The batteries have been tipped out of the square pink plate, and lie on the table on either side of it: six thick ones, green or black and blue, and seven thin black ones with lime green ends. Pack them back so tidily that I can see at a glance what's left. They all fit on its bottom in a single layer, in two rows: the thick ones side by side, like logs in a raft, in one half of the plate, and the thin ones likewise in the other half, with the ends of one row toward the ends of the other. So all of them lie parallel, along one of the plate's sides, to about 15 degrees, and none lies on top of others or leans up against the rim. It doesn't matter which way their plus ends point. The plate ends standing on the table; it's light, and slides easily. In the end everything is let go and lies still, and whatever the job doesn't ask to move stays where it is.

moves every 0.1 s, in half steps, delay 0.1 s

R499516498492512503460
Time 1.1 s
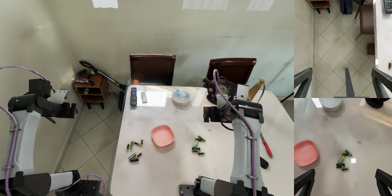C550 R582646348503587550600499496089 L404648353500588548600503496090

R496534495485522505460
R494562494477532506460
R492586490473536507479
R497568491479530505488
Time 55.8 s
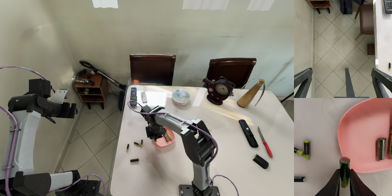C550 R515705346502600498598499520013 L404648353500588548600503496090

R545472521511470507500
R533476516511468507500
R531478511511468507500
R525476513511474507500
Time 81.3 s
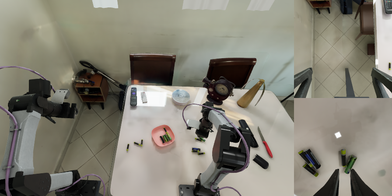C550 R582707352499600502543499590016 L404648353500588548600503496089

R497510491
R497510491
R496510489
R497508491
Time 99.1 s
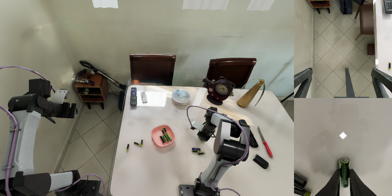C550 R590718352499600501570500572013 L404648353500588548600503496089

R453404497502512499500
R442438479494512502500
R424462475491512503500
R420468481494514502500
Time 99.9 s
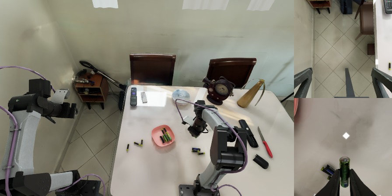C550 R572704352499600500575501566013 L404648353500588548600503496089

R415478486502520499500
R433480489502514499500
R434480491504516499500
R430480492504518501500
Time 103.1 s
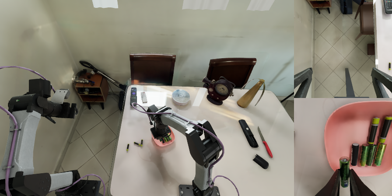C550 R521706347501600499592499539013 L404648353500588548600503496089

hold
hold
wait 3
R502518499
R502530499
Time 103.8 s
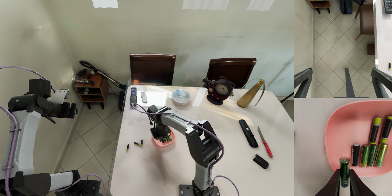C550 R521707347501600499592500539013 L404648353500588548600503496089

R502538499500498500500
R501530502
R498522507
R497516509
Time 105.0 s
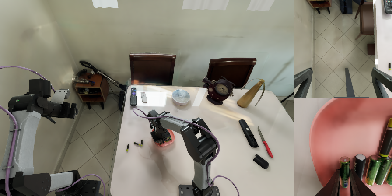C550 R521717347501600499592500538013 L404648353500588548600503496089

hold
R500502500500496500514
hold
hold
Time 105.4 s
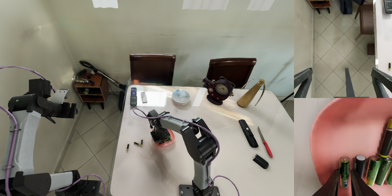C550 R521717347501600499592500539022 L404648353500588548600503496089

R500502500500498500490
R500500500500498500490
R500500500500500500494
hold
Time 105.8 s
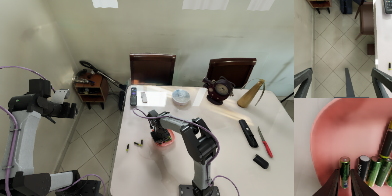C550 R521717347501600499592500539017 L404648353500588548600503496089

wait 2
R503492503503500501500
R505486509503500503500
R510486509
R510486511
R504476511505500503500
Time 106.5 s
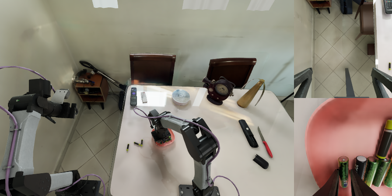C550 R523718348501600499592500539017 L404648353500588548600503496089

R498466511506498504500
R496434508506498504500
R498402507506500504500
R515394499505484503500
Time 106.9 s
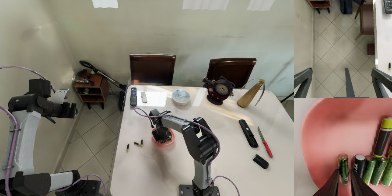C550 R523717348501600498592500540017 L404648353500588548600503496089

R535402490503470501500
R564434476501456497510
R581460471499450498510
R590476467501446497505
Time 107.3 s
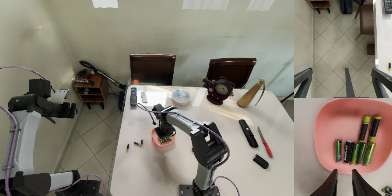C550 R528705347500600499586501551023 L404648353500588548600503496089

R589480470504442499500
R585478476506440500500
R582478481509438501500
R582480487509438501494
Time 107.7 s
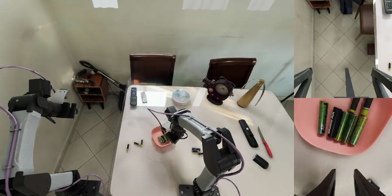C550 R543704341500600496572503569026 L404648353500588548600503496089

R582484487509436501494
R582484487509436501500
R583486484511434501500
R580484486511436501500
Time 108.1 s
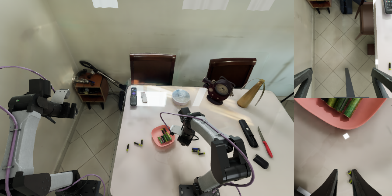C550 R557704338498600497552503585020 L404648353500588548600503496089

R571486486510438499500
R554486490508448499500
R544490492506448498500
R536494494506450498500
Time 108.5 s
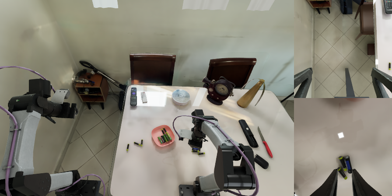C550 R568704335498600499530502595020 L404648353500588548600503496089

R530494494506456498500
R518500496506470498500
R508502499506480498500
R503506501506490498500
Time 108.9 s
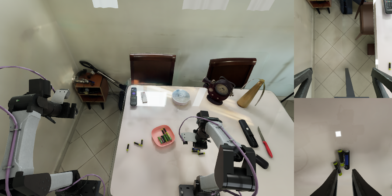C550 R572705334498600498513502599020 L404648353500588548600503496089

R503508503506494498500
R503504503506498498500
R503506503
R503508501
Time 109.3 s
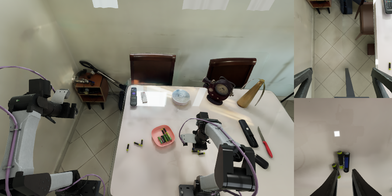C550 R572707334498600499509501600020 L404648353500588548600503496089

R503506501
hold
hold
hold
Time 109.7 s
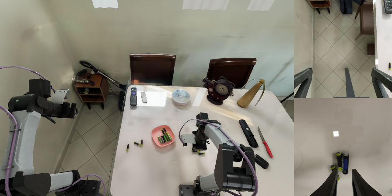C550 R572708335498600501509499600020 L404648353500588548600503496089

R501498497
R501498497
R503498497
R501498497
R501498497
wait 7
R501512502500496500500
R500522506
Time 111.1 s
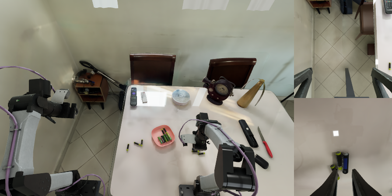C550 R573708334499600501509500600020 L404648353500588548600503496089

R501530510500494500500
R501524515
R501526515
R500524513
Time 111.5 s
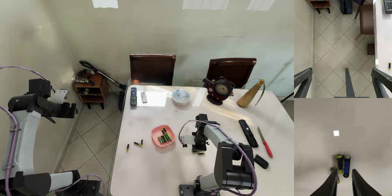C550 R573711334498600500507500600020 L404648353500588548600503496089

R501526510
R501526508
R501526510
R501526510
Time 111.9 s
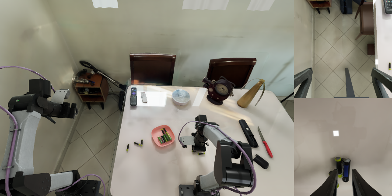C550 R573714334498600500507500600020 L404648353500588548600503496089

R501522510
R501516510
R501512510
R501510508
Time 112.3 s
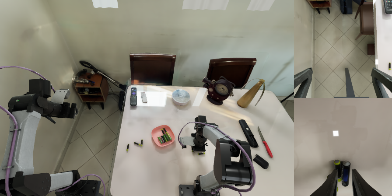C550 R573716335498600500507500600020 L404648353500588548600503496089

R500510506
R500510506
R499508504
R499504504
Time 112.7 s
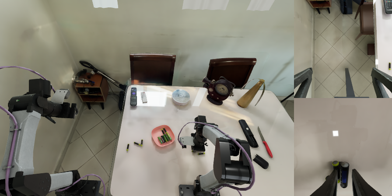C550 R573716335498600500507500600020 L404648353500588548600503496089

hold
hold
hold
hold
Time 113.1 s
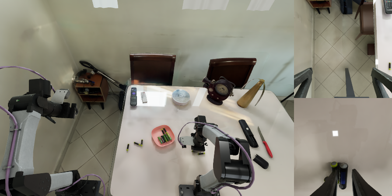C550 R573717336499600501507500600020 L404648353500588548600503496089

R501496510503500501500
R502494518
R502492525504500501500
R500492519
R501496510504500501500
R501500502500500500500
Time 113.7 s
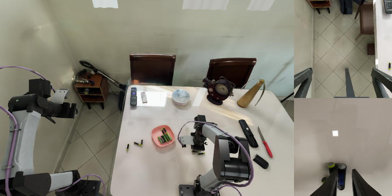C550 R573717337498600500506500600020 L404648353500588548600503496089

R500502500
R500506500
R500508500
R500510500
R499508498
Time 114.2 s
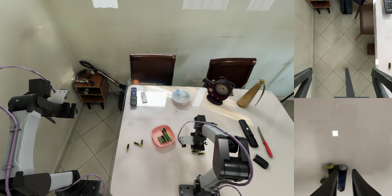C550 R573718337499600500506500600020 L404648353500588548600503496089

R499504498
hold
hold
R499502498500500500489
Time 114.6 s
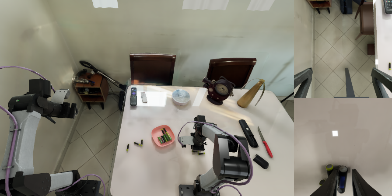C550 R573718337499600500506500600020 L404648353500588548600503496089

R499502498500500500489
R500500500500500500494
hold
hold
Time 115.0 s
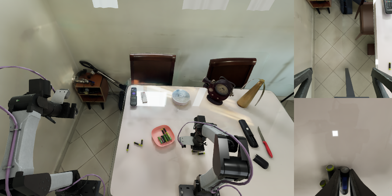C550 R573719337499600500506500600013 L404648353500588548600503496089

hold
R500486506504500501506
R501470515508500499500
R500440513508500499500
R501408510506500500500
R480402511504516501500
R459414503496532501500
R434442497491542503500
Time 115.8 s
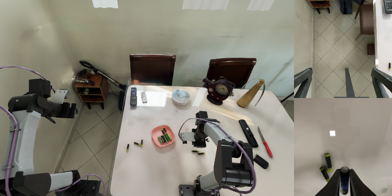C550 R573710339499600505507496600013 L404648353500588548600503496089

R420458500491548503500
R436470503494546502500
R434482512496550501500
R430486517496552501500
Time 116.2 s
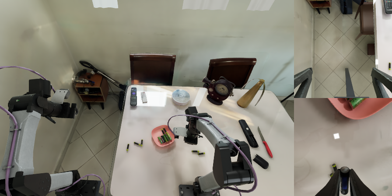C550 R561703341498600502525498597013 L404648353500588548600503496089

R437488519499544503500
R432488525501546502500
R428488524501550502500
R434488524503544501500
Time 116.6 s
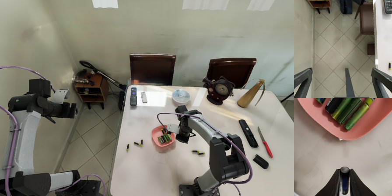C550 R550702343499600500543500590013 L404648353500588548600503496089

R426488525503546501500
R427488527503550501500
R435488526503544503500
R429488526503544503500
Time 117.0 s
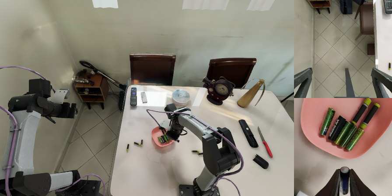C550 R539702346499600501559500581013 L404648353500588548600503496089

R426488525501548502500
R431488526501542502500
R426490525501544502500
R431490519501544502500
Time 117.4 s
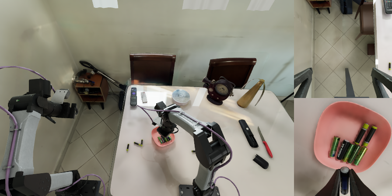C550 R528702350499600501572500569013 L404648353500588548600503496089

R432488519501540502500
R438492517501542502500
R449496513501544502500
R460498512501542502500
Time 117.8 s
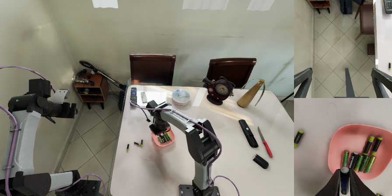C550 R518702353499600502583500555013 L404648353500588548600503496089

R473506509501530502500
R484508508501520502500
R490512508503512501500
R488512508503506503500
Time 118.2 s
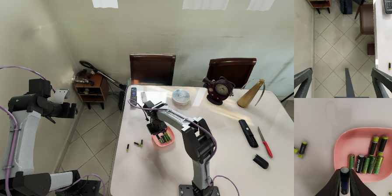C550 R516704353500600501590499543013 L404648353500588548600503496089

R493514511503506503500
R497518509501506504500
R502518512501506502500
R501514508
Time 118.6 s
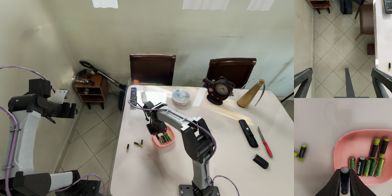C550 R515705354500600502591500542013 L404648353500588548600503496089

R499508509
R499504509
R499504509
R499504509
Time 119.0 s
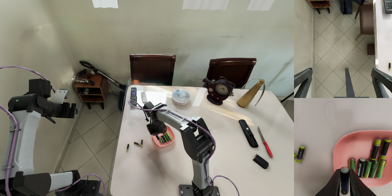C550 R515707354500600502591500542013 L404648353500588548600503496089

R498504507
R500502506
R499500504
hold
hold
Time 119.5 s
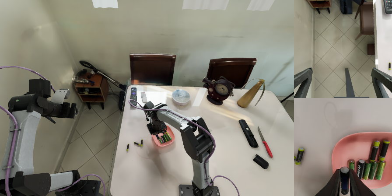C550 R515707355499600502592500540013 L404648353500588548600503496089

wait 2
R491512499
R488524496
R486526496
R492528494
R492524496
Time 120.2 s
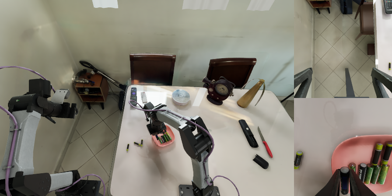C550 R515710355499600502592500539013 L404648353500588548600503496089

R494522494
R492522496
R494516496
R497514497
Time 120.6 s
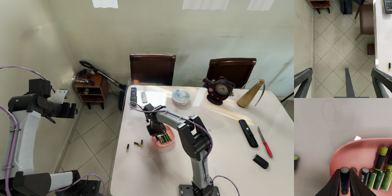C550 R515713355499600502592500538013 L404648353500588548600503496089

R499514498500500500500
R502514499
R501512497
R499508496
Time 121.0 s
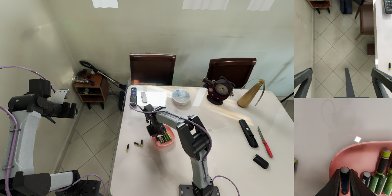C550 R515715356499600502592500538013 L404648353500588548600503496089

R499504496
R499502496
R501502496
R501502496
R501502496
R501502496
hold
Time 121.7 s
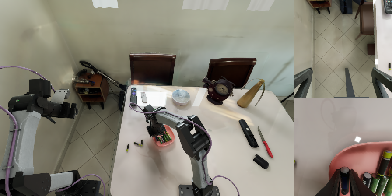C550 R515715356499600502592500538013 L404648353500588548600503496089

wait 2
R503502501
R505506503
R508508504
R508506506
